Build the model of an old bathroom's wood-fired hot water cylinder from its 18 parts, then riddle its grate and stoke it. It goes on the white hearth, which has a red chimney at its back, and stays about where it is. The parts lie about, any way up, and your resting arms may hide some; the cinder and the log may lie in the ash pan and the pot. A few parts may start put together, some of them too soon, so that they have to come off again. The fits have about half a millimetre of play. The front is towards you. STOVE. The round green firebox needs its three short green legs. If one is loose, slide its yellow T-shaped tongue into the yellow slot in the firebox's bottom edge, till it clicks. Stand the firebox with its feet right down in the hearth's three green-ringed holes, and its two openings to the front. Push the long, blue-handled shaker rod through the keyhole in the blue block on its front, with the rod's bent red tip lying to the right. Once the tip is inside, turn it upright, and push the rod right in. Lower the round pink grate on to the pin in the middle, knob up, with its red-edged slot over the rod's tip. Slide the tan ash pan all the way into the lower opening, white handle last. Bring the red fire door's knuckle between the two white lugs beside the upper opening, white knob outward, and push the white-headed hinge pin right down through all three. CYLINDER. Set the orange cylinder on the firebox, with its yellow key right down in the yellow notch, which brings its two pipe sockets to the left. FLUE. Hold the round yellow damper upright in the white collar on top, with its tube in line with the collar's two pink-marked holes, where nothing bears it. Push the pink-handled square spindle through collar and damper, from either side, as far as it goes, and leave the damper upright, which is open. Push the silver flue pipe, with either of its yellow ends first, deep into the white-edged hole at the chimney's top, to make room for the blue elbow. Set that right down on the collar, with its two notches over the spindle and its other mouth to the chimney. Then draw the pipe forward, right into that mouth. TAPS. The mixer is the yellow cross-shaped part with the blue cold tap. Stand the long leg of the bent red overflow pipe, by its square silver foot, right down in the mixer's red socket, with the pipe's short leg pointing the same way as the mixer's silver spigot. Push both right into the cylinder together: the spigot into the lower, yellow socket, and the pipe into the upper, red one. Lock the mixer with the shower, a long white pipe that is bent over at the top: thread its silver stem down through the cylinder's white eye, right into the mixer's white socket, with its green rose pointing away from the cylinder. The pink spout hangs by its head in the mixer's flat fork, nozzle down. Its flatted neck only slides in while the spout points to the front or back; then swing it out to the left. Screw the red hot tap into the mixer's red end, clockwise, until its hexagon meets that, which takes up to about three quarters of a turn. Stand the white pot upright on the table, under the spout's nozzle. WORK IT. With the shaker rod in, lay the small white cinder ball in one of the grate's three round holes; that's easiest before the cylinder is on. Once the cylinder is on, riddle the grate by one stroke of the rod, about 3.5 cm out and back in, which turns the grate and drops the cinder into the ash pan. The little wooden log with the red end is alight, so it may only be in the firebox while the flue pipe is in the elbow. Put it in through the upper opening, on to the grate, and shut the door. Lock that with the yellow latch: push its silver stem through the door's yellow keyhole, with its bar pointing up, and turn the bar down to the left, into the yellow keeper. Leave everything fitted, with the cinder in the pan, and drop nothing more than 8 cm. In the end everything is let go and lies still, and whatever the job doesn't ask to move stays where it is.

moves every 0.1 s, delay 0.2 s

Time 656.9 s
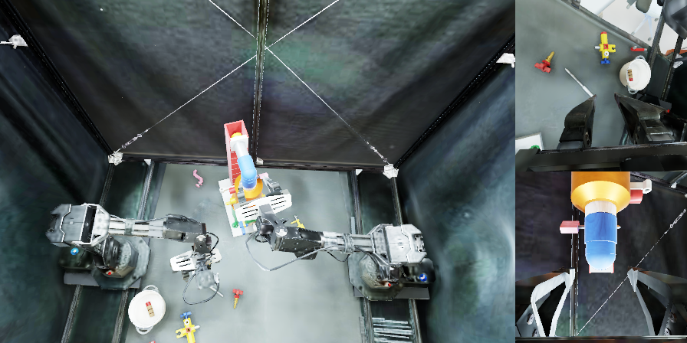C564 R503707347473546584595500530061 L458770285481587454411465471033

L497508472490522498500
L496509472490522498500
L494510472489522499500
L494509472489522499500
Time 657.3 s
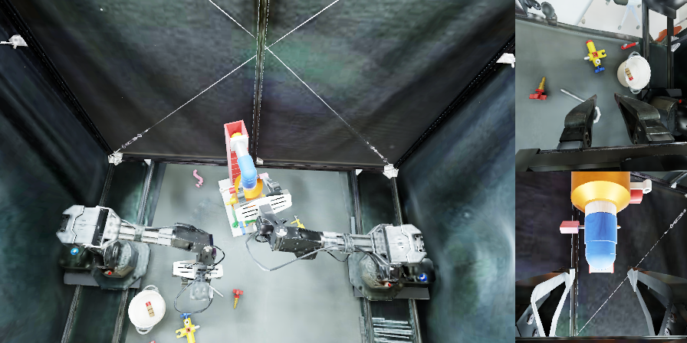C564 R503707347473546584595500530061 L457775277469583453406466502033

L492510471489521499500
L491510471489521499500
L490511471488521500500
L489512471488521500500
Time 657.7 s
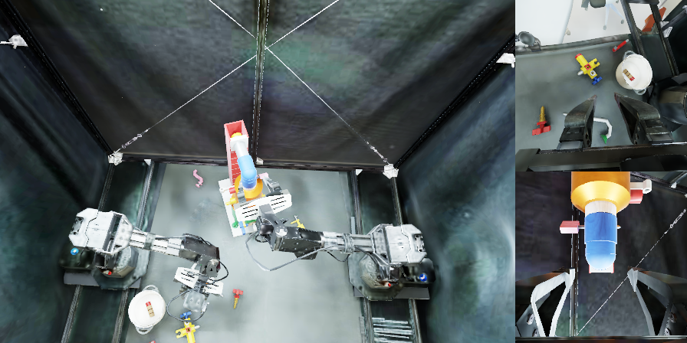C564 R503707347473546584595500530061 L454779270458578453410470530033

L487512470487521501500
L485512471487521501500
L483513471487520502500
L482514471487520502500
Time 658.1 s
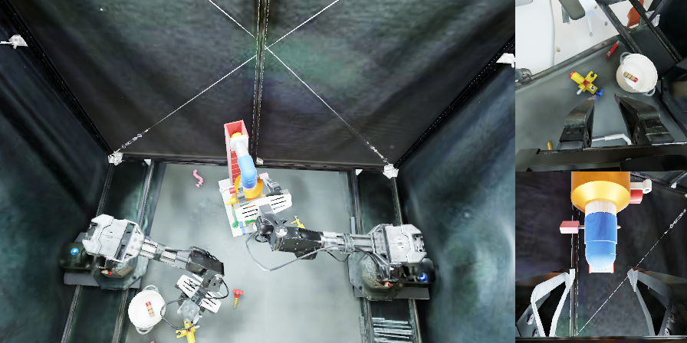C564 R503707347473546584595500530061 L451784261447572455421476556033

L480514471487520502500
L478514472487520503500
L477514474487518504500
L477512477488516504500
